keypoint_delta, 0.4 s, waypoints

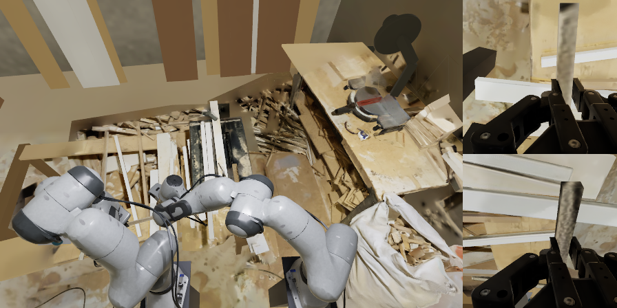R -364 1273 446, -38 92 -11, 29 0 -96, 17. L -527 1274 398, 0 100 0, -28 0 96, 17. Camera 1461, 0 84 54, 100 0 0

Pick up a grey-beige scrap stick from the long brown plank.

R500500500505500483495501516 L501499500491500527507500473
